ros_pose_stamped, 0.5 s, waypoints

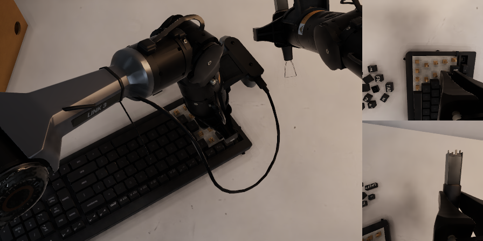R 505 -138 104, 68 16 -72, 23 -97 1, 24. L 346 -22 52, 10 -17 -98, -83 -55 1, 14. Camera 21 -1 674, 45 4 -89, 6 -100 -2
right_pose: {position: {x: 0.5048, y: -0.1376, z: 0.1036}, orientation: {x: -0.920, y: -0.110, z: -0.373, w: 0.042}}
right_gripper: {position: 0.0236}
left_pose: {position: {x: 0.3456, y: -0.0215, z: 0.0520}, orientation: {x: 0.877, y: -0.471, z: 0.086, w: 0.049}}
left_gripper: {position: 0.0137}

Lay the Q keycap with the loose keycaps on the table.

right_gripper: {position: 0.0000}
left_pose: {position: {x: 0.4441, y: 0.0240, z: 0.0558}, orientation: {x: 0.873, y: -0.466, z: 0.125, w: 0.070}}
left_gripper: {position: 0.0113}
